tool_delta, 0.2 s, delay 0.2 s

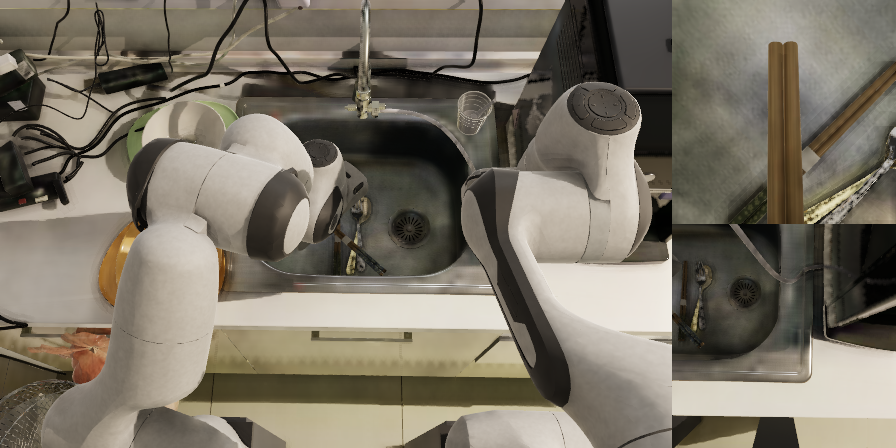R 263 791 349, 3 100 5, 100 -3 0, 78. L -26 1222 506, 6 100 -8, 72 1 69, 13. Camera 1343, -1 92 38, 100 1 0

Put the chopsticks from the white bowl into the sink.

L513523580498503500497
